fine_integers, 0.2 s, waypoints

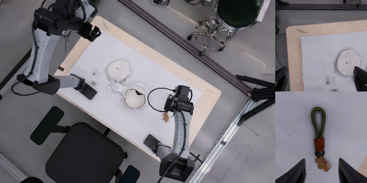R 245 -201 86, 3 2 -100, 34 -94 -1, 50. L 274 351 307, 47 -1 -88, 0 -100 1, 98. Camera 115 -56 1008, 8 7 -99, 62 -79 0
24511,-20137,8636,-30780,-5392,-498,5006,27448,35124,30738,30361,100,7569,9820

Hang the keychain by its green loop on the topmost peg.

23715,-19740,6699,-30931,-5443,2,4982,27449,35124,30739,30361,100,7570,9820
